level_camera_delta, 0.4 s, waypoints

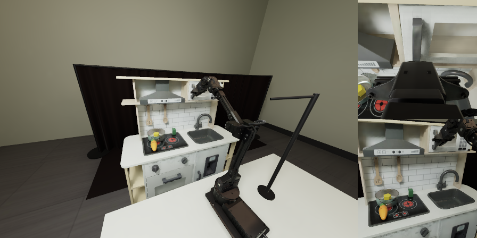R 108 94 664, -30 53 79, 93 -3 37, 6. Camera 405, 1 37 93, 100 -4 0

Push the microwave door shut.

R497500500502500502499
